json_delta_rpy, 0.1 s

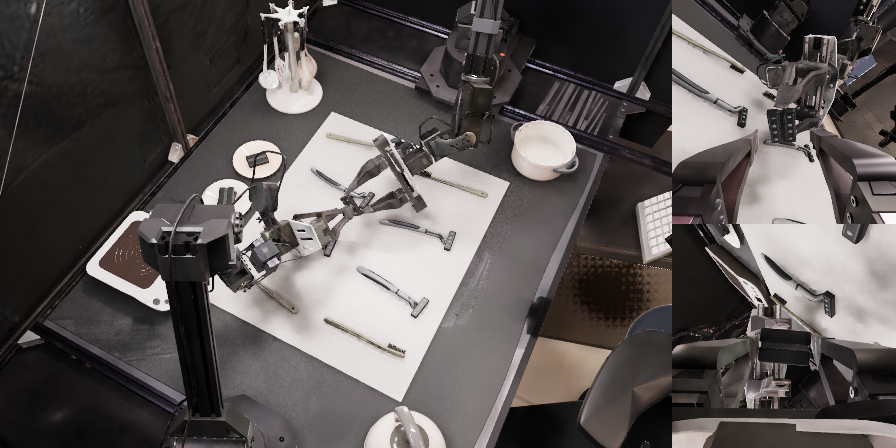R 43 -12 80, 58 72 -39, -68 16 -71, 40. L 54 26 86, -36 -92 -16, -69 15 71, 45. Camera -244 589 989, 27 -49 -83, -88 -48 0

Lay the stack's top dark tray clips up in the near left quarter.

{"right": {"grip": 0.00}, "left": {"position": {"x": -0.3, "y": -2.0, "z": -0.4}, "rotation": {"roll": -0.2, "pitch": -0.1, "yaw": -0.4}, "grip": 0.79}}
